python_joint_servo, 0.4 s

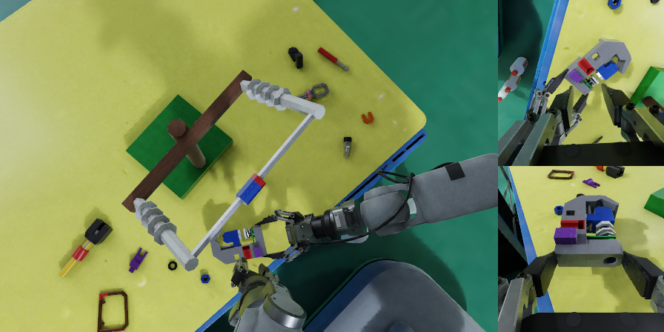R joints -18 45 -58 100 51 -7 3, 441 74 47, 43 74 -51, 87 -50 1, 74. L joints -68 -65 124 -120 74 -24 9, 420 120 143, 27 -17 -95, 88 43 17, 34. Camera 463 91 957, 14 -13 -98, -67 -74 0
right.servo_j([-0.309, 0.786, -1.014, 1.752, 0.898, -0.115, 0.049])
right.gripper.move(0.074)
left.servo_j([-1.180, -1.134, 2.163, -2.090, 1.284, -0.420, 0.165])
left.gripper.move(0.034)

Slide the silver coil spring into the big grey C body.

right.servo_j([-0.326, 0.803, -1.018, 1.722, 0.886, -0.085, 0.044])
right.gripper.move(0.032)
left.servo_j([-1.181, -1.135, 2.165, -2.090, 1.284, -0.419, 0.164])
left.gripper.move(0.035)
